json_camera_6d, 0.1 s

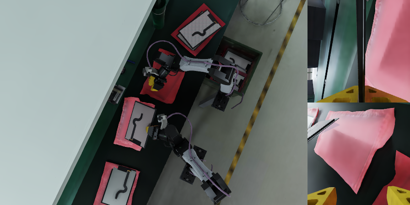R -11 -89 1396, -58 69 43, -24 -65 72, 43. L -30 140 1351, -84 -24 49, 50 0 87, 3. Camera 1486, 0 -10 -99
{"right": {"position": [-0.011, -0.089, 1.396], "rotation": [-0.776, -0.313, -0.548, -0.244, -0.651, 0.718], "gripper": 0.043}, "left": {"position": [-0.030, 0.140, 1.351], "rotation": [0.209, -0.970, -0.126, 0.502, -0.004, 0.865], "gripper": 0.003}}

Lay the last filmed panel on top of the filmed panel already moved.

{"right": {"position": [0.052, -0.075, 1.293], "rotation": [-0.574, -0.641, -0.510, -0.216, -0.482, 0.849], "gripper": 0.044}, "left": {"position": [-0.040, 0.149, 1.285], "rotation": [0.070, -0.821, -0.567, 0.494, -0.465, 0.735], "gripper": 0.000}}
